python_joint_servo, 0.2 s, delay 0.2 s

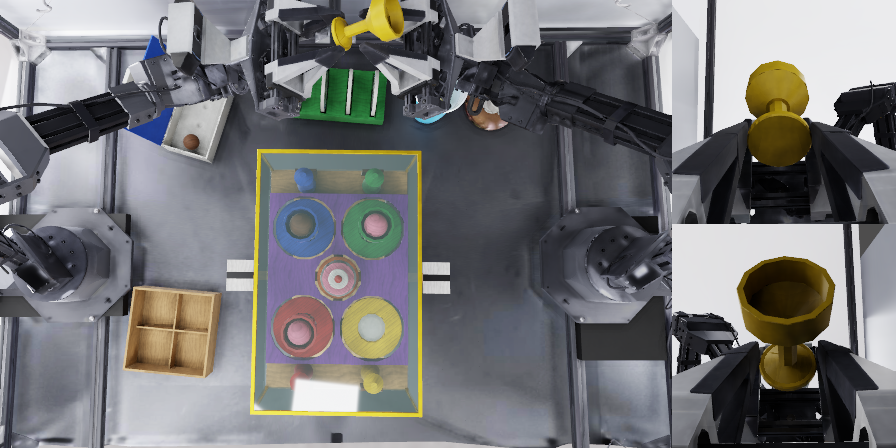R joints -45 13 26 -35 -84 34, 256 -41 374, 0 82 58, 100 1 -2, 32. L joints 40 18 19 34 -81 -33, 255 0 370, 0 -82 57, -100 0 1, 35. Camera -2 -7 865, 9 1 -100, 0 -100 -1
right.servo_j([-0.791, 0.218, 0.456, -0.606, -1.474, 0.594])
right.gripper.move(0.032)
left.servo_j([0.703, 0.311, 0.328, 0.590, -1.422, -0.573])
left.gripper.move(0.035)

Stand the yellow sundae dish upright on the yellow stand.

right.servo_j([-0.770, 0.219, 0.423, -0.592, -1.436, 0.600])
left.gripper.move(0.024)
